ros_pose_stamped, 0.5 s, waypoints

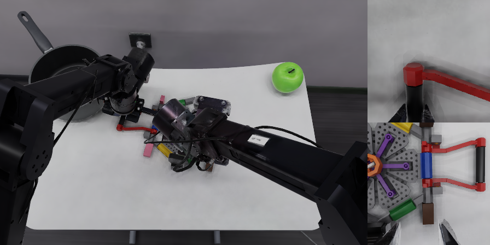R 304 -78 101, 34 -17 -93, -25 -96 8, 35. L 424 127 18, 15 12 -98, -24 -96 -15, 13. Camera 19 -13 841, 42 -2 -91, 0 -100 2
right_pose: {position: {x: 0.3036, y: -0.0781, z: 0.1013}, orientation: {x: 0.974, y: -0.118, z: 0.182, w: 0.064}}
right_gripper: {position: 0.0347}
left_pose: {position: {x: 0.4245, y: 0.1269, z: 0.0177}, orientation: {x: -0.987, y: 0.126, z: -0.066, w: 0.070}}
left_gripper: {position: 0.0135}

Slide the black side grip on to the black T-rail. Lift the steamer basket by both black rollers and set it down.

right_pose: {position: {x: 0.3278, y: -0.1412, z: 0.0955}, orientation: {x: 0.983, y: -0.116, z: 0.137, w: 0.043}}
right_gripper: {position: 0.0334}
left_pose: {position: {x: 0.4209, y: 0.1288, z: 0.0135}, orientation: {x: -0.988, y: 0.127, z: -0.058, w: 0.073}}
left_gripper: {position: 0.0000}
